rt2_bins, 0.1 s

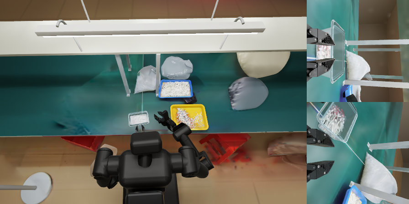R 473 -86 111, 68 50 -53, 59 -81 0, 35. L 375 74 67, 99 16 0, 16 -99 0, 34. Camera -118 -42 1414, 48 -1 -88, -2 -100 0

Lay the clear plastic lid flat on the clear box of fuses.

0 128 128 128 128 128 128 172 130 128 128 129 127 127 173
